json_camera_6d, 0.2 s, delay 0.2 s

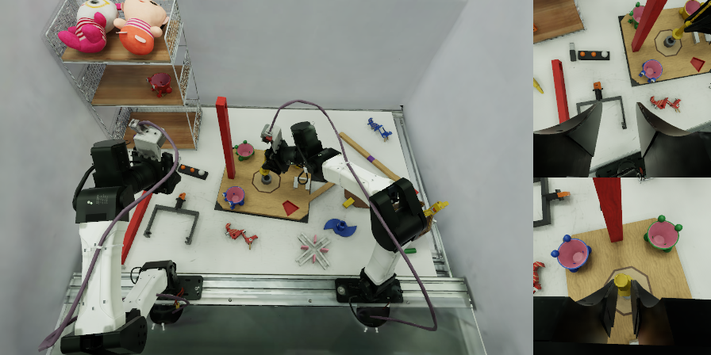R -2 -49 965, -82 -3 57, 36 -81 47, 16. L -255 -9 768, 31 -35 88, 94 24 -23, 45. Camera 953, 3 -51 -86
{"right": {"position": [-0.002, -0.049, 0.965], "rotation": [-0.443, -0.590, -0.675, 0.360, -0.807, 0.469], "gripper": 0.016}, "left": {"position": [-0.255, -0.009, 0.768], "rotation": [0.132, -0.903, -0.409, 0.942, 0.243, -0.232], "gripper": 0.045}}

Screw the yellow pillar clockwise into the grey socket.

{"right": {"position": [0.005, -0.045, 0.978], "rotation": [-0.451, -0.610, -0.652, 0.385, -0.792, 0.474], "gripper": 0.000}, "left": {"position": [-0.256, -0.009, 0.764], "rotation": [0.123, -0.905, -0.408, 0.945, 0.232, -0.230], "gripper": 0.045}}
